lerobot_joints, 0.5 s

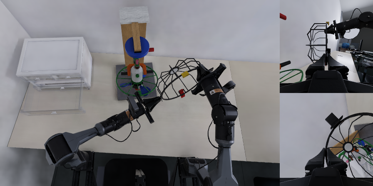R joints -6 68 -82 18 36 103, 371 -245 470, 94 19 -28, -34 44 -83, 6. L joints -54 90 -46 11 -52 -14, 265 -81 346, 50 -84 21, -87 -48 10, 5. Camera -6 -3 1088, 37 0 -93, 6 -100 2
{"right_j1.pos": -6.4, "right_j2.pos": 68.1, "right_j3.pos": -82.0, "right_j4.pos": 18.1, "right_j5.pos": 36.4, "right_j6.pos": 103.0, "right_grip.pos": 6, "left_j1.pos": -54.3, "left_j2.pos": 90.1, "left_j3.pos": -46.3, "left_j4.pos": 11.1, "left_j5.pos": -51.9, "left_j6.pos": -14.2, "left_grip.pos": 5}

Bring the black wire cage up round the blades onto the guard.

{"right_j1.pos": -6.2, "right_j2.pos": 68.4, "right_j3.pos": -82.3, "right_j4.pos": 17.9, "right_j5.pos": 35.1, "right_j6.pos": 104.2, "right_grip.pos": 22, "left_j1.pos": -54.3, "left_j2.pos": 90.2, "left_j3.pos": -46.2, "left_j4.pos": 10.9, "left_j5.pos": -52.0, "left_j6.pos": -14.0, "left_grip.pos": 0}
